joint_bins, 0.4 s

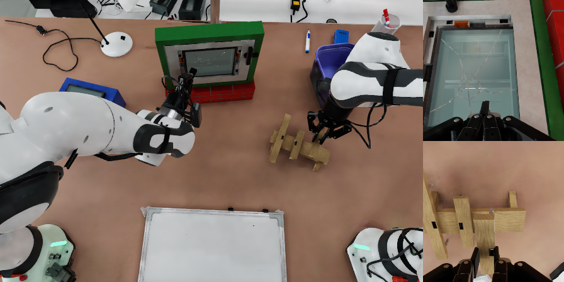R joints 37 -1 -16 -144 17 124 31, 335 -347 140, -35 11 -93, -35 -94 2, 23. L joints -71 34 23 -124 146 115 -87, 559 68 185, 93 -36 1, 2 0 -100, 0. Camera 0 2 927, 38 0 -93, 1 -100 1

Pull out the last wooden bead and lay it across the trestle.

123 134 124 130 130 122 119 0 128 128 128 128 128 128 128 0
